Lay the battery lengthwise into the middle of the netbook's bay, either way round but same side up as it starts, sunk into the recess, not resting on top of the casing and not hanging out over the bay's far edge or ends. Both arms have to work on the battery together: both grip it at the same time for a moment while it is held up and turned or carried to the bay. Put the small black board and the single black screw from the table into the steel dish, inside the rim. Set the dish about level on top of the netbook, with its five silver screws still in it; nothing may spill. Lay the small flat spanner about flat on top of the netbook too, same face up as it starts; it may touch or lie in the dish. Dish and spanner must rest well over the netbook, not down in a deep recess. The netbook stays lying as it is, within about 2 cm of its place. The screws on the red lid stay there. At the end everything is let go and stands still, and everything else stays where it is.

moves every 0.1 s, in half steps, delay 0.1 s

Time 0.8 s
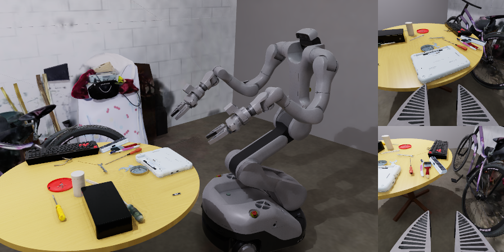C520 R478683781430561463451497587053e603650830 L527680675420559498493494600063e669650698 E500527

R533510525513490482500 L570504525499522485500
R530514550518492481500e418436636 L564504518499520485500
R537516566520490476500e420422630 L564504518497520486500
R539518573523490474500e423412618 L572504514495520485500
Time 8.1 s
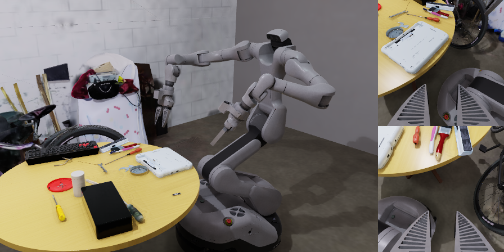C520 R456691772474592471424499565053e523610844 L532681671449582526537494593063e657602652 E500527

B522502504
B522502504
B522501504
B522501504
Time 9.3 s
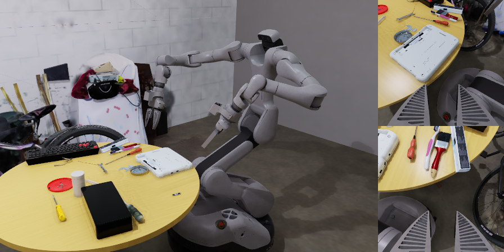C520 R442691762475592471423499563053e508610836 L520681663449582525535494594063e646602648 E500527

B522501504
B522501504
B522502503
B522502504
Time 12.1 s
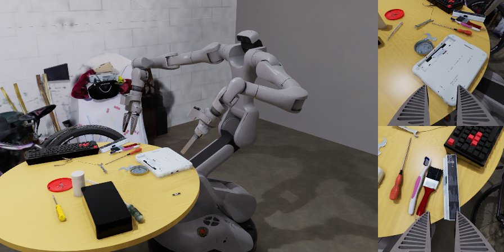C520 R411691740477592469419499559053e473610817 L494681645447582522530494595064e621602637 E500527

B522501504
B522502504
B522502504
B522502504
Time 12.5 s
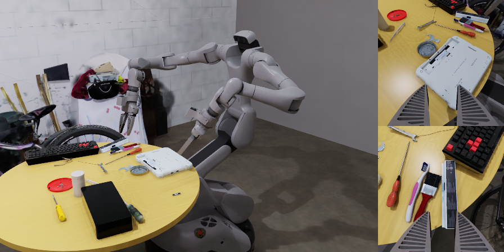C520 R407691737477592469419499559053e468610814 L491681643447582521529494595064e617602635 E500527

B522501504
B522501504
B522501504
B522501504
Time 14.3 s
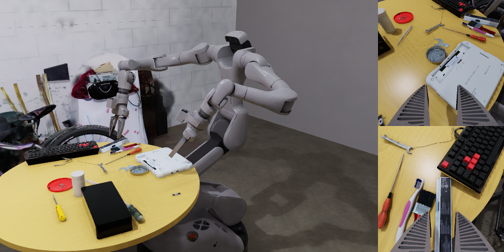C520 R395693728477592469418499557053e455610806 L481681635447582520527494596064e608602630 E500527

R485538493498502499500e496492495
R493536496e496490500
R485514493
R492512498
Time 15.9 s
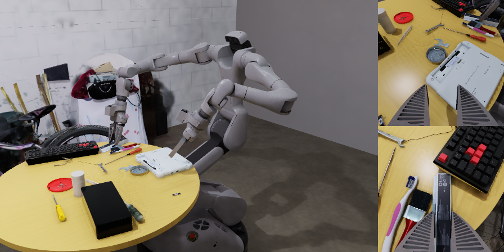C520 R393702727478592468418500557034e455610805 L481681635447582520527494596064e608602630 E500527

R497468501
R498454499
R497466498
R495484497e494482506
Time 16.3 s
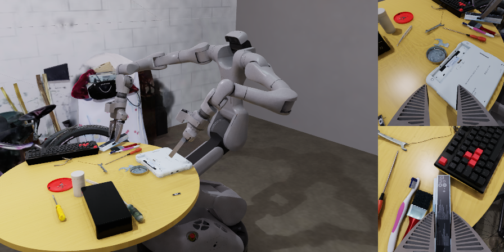C520 R393697727479593469418500557033e454608806 L481681635447582520527494596064e608602630 E500527

R495494497e497486505
R493490496
R497494498
R497496498
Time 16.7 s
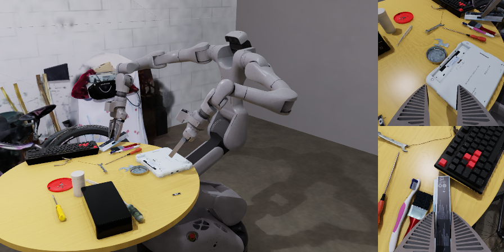C520 R393697727478593469418500557033e453606806 L481681635447582520527494596064e608602630 E500527

R498496499
R498496499
hold
R505482503 L492500505499508497500
R513466510 L483500509499514497500
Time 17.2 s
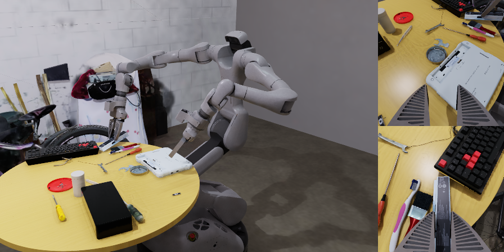C520 R393695727478592468418500557032e453605807 L482682637448583522529493596064e607601630 E500527

R532460494499486502490 L463484496496518502500
R549468476499474502490 L456484499496522502500
R546478474497476501490e497472517 L460478497496518502500
R545490469498474499490e495474509 L455472497495518504500
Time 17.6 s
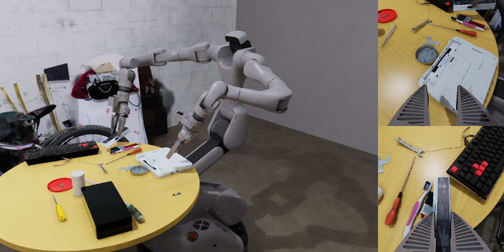C520 R399689724481592465412500548032e453603809 L478684640454584528541492591064e600599627 E500527

R539484451496470502490 L455482505497522501500
R538490453496476502490 L458480503498518503500
R545500457497476501490 L454474503497518505500
R548502452497470501490 L460490509497522501500
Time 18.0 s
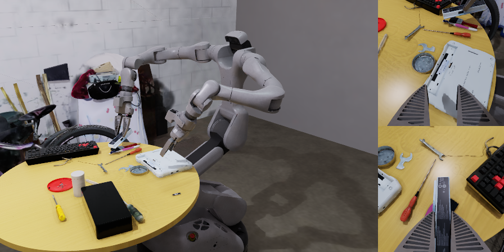C520 R406687717486591460405500532032e453599809 L471683641459585533553493584064e591598625 E500527

R543502456498474499490 L458484507499518502500
R544500454497474498490 L456480506498520503500
R548502447496470500490e492488481 L459488510497524501500
R543500456497476501490 L461486507499518502500
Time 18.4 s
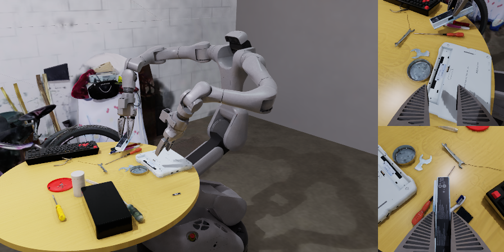C520 R413688708494590456401500514032e452599807 L465683644465586538565493575064e582598624 E500527

R538494453497474501490 L458484507498518503500
R545498448496470500490 L461492511497524501500
R543502456497476498490 L463488511497520501500e446472500
R540502457498476499490 L460486509497520501500e445464502
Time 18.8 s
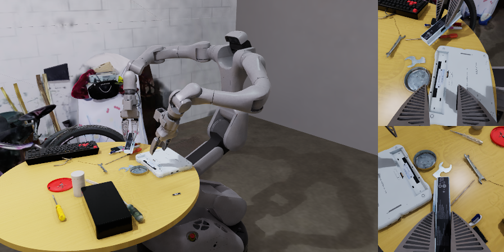C520 R421687699502588453400500495032e451597803 L459683647472586542576492565064e571597624 E500527

R545502452498470499490 L455478505496522502500
R540500457498474499490 L459480506498518503500
R534500462498478499490 L466488510498516503500
R532502466498480499490 L473496507497516501500e453468509
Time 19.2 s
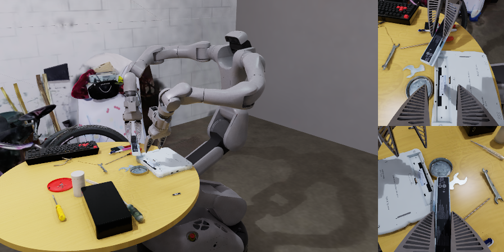C520 R428687690511588453403500477032e450597797 L452682649478587545584493555064e561593625 E500527

R530504469498482499490 L474494508497516501500e452460511
R523504477498486499490 L466476498498512503500
R519504484498488499490 L474482501498508503500
R517504487501490498490 L484494504499508502500
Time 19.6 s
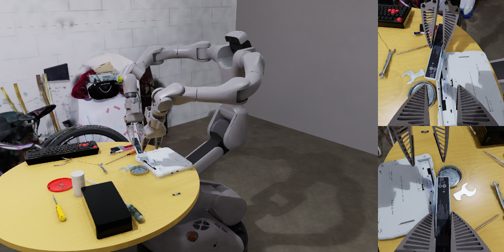C520 R432687684517586453406499466032e450597792 L448682651483587546588493546064e553588627 E500527

R513506489501494498490 L489498503500506500500e477472507
R511504490500494500490e503512488 L490496501500506500500e477466507
R510504495500494500490 L480480495498504503500
R516510496502494497490 L482486499498504503500
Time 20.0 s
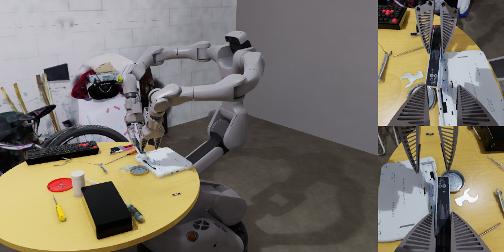C520 R434686681519586453408499461032e450597790 L447682651485587546590493542064e549585628 E500527

R515510495501494498490 L489494503499504502500
R511508497 L493496500e483476509
R508510502 L494498499e487476506
R507510504 L487484494
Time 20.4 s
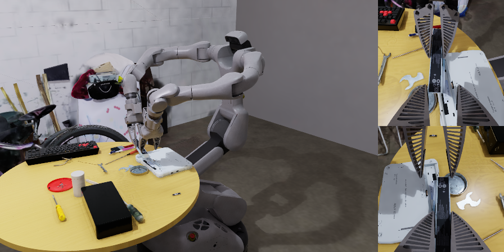C520 R435686679520586453409499459032e450598789 L446683652486588546591493541064e547583629 E500527

R504510505 L492490498
R504510505 L496494500
R504510505 L496494500
R504508505 L497496501
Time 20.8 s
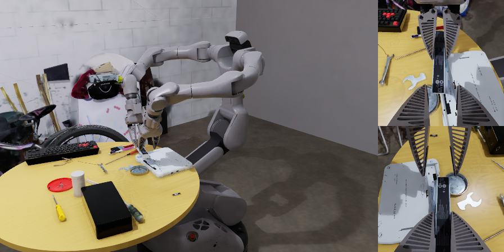C520 R436687679521586453409499458032e450598788 L445681652485588546591494541064e546581629 E500527

R501504503
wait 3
L497506501
L495510504
L495520509
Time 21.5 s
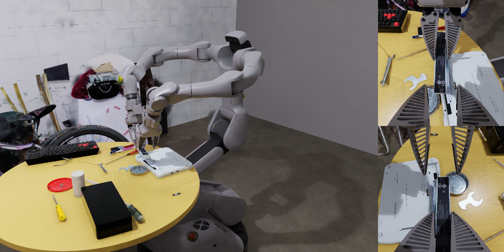C520 R436687680521586454409499458032e450598788 L444681652485588546591494541064e546581630 E500527

L497528510e480498509
L500524507e482492510
L492506502500502500500
L492506502
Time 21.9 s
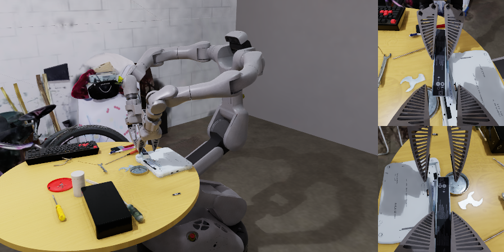C520 R436687680521586454409500458032e450598788 L444685654485588546591494541064e544581631 E500527

L497514505
L500518507
L500520507
L500520504e489494507
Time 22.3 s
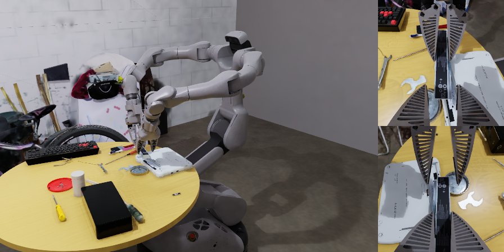C520 R436687680521586454409500458032e450598788 L442687655485587546591494540064e542581632 E500527

L501516503e489488507
L494498499499500502495
L495494497501500503495
L500500500500500500491
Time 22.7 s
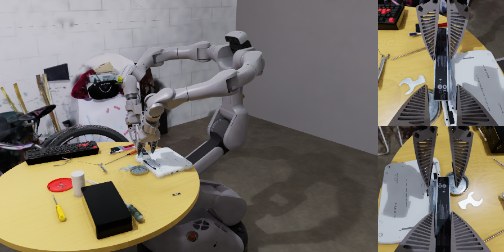C520 R436687680521586454409500458032e450598788 L442689655486587546591494540060e540580633 E500527

L503502499500500500491
L503502499500500500491
L501502498500500500491
L500502500500500500491
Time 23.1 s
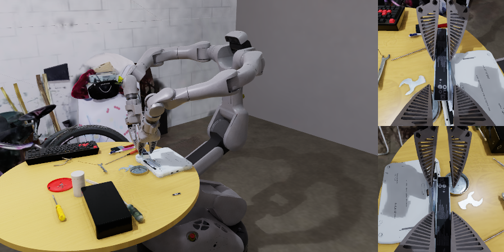C520 R436687680521586454409500458032e450598788 L442689655485587547591494540045e541580633 E500527

L500502500500500500491
L500502500500500500491
L500502500500500500491
L502502501501500498491
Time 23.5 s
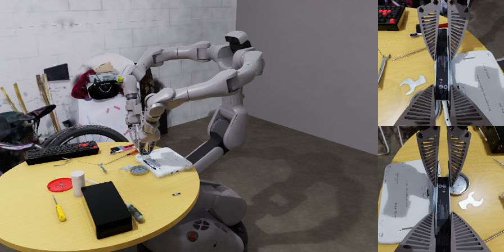C520 R436687680521586454409500458032e450598788 L442689655485587547591494540032e541580633 E500527

L502502501501500498495
L502502501500500500495
L502500501500500500495
L502500501500500500506
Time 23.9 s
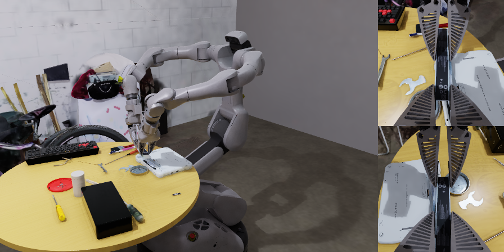C520 R436688680521586454409500458032e450598788 L442689655485587547591494540031e541580633 E500527

hold
hold
R508502486500496500490 L512502488498496499500
R517504475498492499490 L523504477498492499500
R530504455498486499490 L541504459498486499500
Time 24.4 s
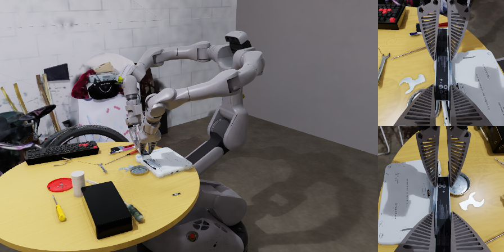C520 R437688679522586454410500457032e450599786 L443689654485587546591494542031e543580631 E500527

R539506444498482499490 L550504448498482499500
R529504456498486499490 L538502460498488499500
R525504462498488499490 L532502466499488497500
R524506463497488501490 L531504467498488499500
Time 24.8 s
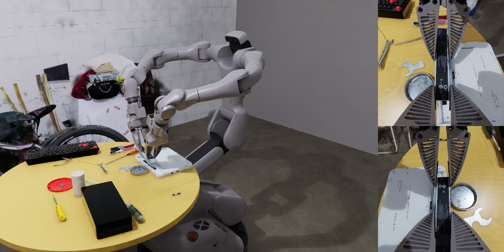C520 R443689670527586456414501448032e452600778 L451690646481588544587494550031e552579627 E500527

R524508463497488501490 L532506466498488499500
R519506472498490499490 L525504473498492499500
R514506476498494499490 L520506479498492499500
R511508481498496499490 L515506483500494500500
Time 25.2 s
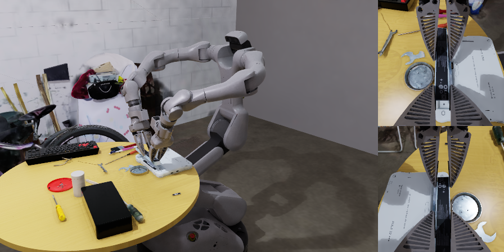C520 R446691664530585457418500443032e454601772 L457691641479588541583494555031e558579625 E500527

R511508486500496500490 L513506487500494500500
R507508488500496500490 L511508490
R507508492 L509506494e503492499
R505510496 L507508497e497494501
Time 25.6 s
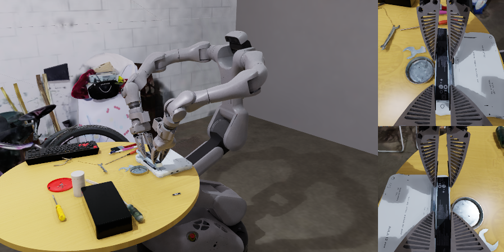C520 R448692661532585457419500441032e455603769 L459693638478589541581494558031e561579624 E500527

R499510495 L499504495
R496512495 L498508496
R497508498 L497506498
R497504501
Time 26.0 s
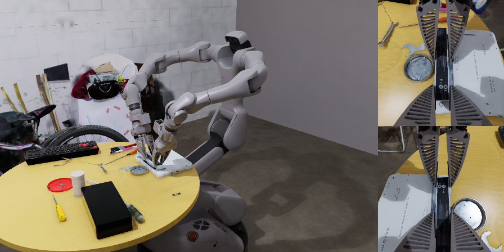C520 R449694661532585457420500440032e456604768 L460695638478589541581494558031e561578624 E500527

hold
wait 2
R497502501 L498500499498498499500
R497504501498498499490
R499506502 L500502500498500499500
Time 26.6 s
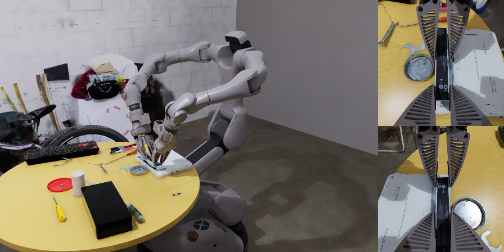C520 R449694660532584457420500440032e456604768 L460695637478589540581494559031e560579624 E500527

R499506502498500499490 L500502500497502498500
R499506502 L498504499
R500508500 L498506499
R501508498 L499508497
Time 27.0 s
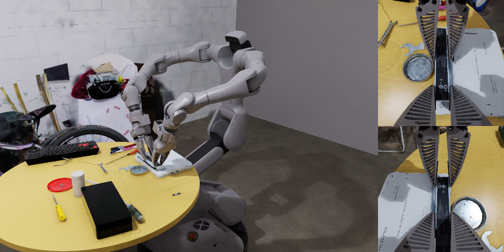C520 R448695661532584457420500440032e456605768 L460696638479589539581494558031e560578624 E500527

R501510498 L501510498
R500510500 L501510498
R500510500 L499512497
R498510499 L498512499
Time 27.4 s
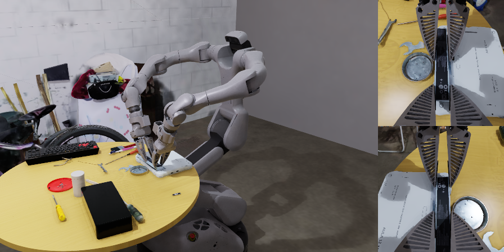C520 R449697661533584456420500440032e456606768 L460697638479589539581494558031e559579624 E500527

R500512500 L499512497
R501508498 L501508498
R500504500 L501504498
hold
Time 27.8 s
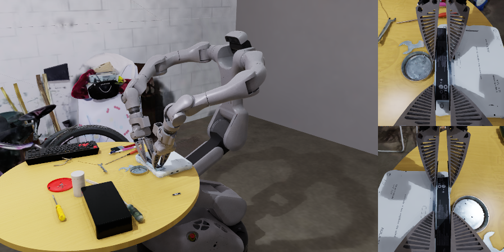C520 R448698661533584456420500440032e457606768 L460698638479589539581494558031e559580624 E500527

hold
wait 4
R500504500500500500520 L500502500500500500520
R500504500500500500520 L500502500500498500520
R502504501500500500515 L500502500500498500513
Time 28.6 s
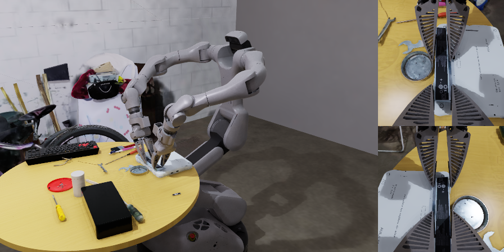C520 R448698661532584456420500440041e457607768 L460699638479590539581494558043e559580624 E500527

hold
hold
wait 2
R500482500 L498482499
R498466503 L497464501500498500500
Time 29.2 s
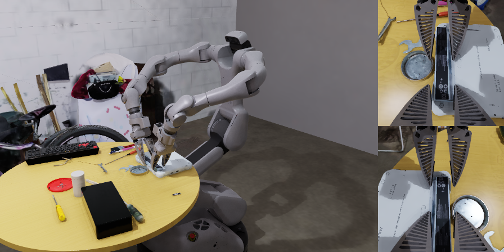C520 R448699661532584456420500440049e456606768 L460699638479590539581494559050e559579624 E500527

R473462521505504503500 L485462502500486500500
R452468537509508508500 L476472502498476499500
R452476534509508508500 L481484500498478499500
R451482536511508509471 L481488500498478499540
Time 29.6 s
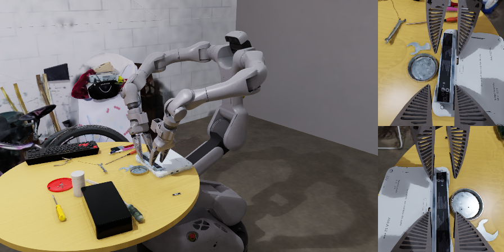C520 R444694666529587459418500443049e454602771 L458694638475590536574493567050e560577624 E500527

R445488544513508510471 L478492501498476499540
R443488545511508509485 L480494502497478498540
R443490545512508507500 L482496506498478496526
R442492547514508508500 L481500508499476497515
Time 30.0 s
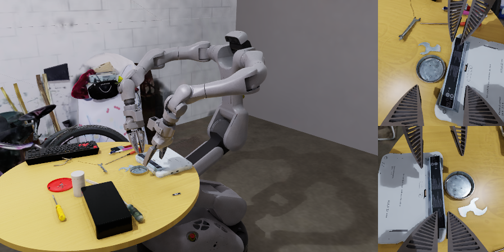C520 R435692674523591465416500446017e453598772 L455692637471591531563494577097e560576624 E500527

R442492542513508510500 L484502507499478497500
R444492543513508510500 L486504508499478497500
R442492547514510508500 L481502508499476497500
R444492543512510507500 L484504507499478495500
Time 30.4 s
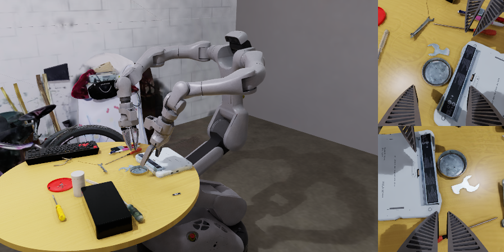C520 R424692685515595474412501452018e452595772 L451692638467591524547494588111e558577625 E500527

R443496540514508508500 L484506507499478495500
R443500545514508508500 L481504505499476497500e480522506
R449500537512508507500 L485506505499478497500e482520506
R453506535510508506500 L487512506500474496500
